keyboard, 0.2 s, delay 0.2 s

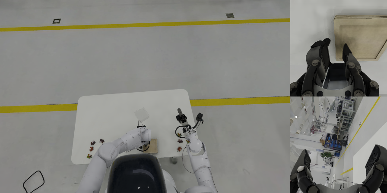R 211 1108 518, -33 -5 94, 20 97 12, 113. L -28 1409 374, -2 100 0, 100 2 2, 21. Camera 1445, -1 87 50, 100 1 0

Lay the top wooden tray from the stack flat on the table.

L> x1
